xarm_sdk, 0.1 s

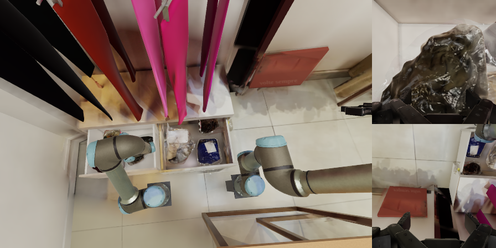R 268 -577 1103, 48 0 -88, -4 100 -2, 88. L 384 494 265, 0 0 -100, 1 100 0, 88. Camera 41 109 1764, 32 -3 -95, -10 -100 0
right.set_servo_cartesian([267.9, -577.1, 1102.8, -178.5, 28.7, -177.2])
right.set_gripper_position(850)
left.set_servo_cartesian([383.7, 493.7, 265.3, 179.8, -0.2, 179.5])
left.set_gripper_position(850)

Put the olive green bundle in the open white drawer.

left.set_servo_cartesian([384.7, 494.0, 256.0, 179.7, -0.1, 179.5])
left.set_gripper_position(666)
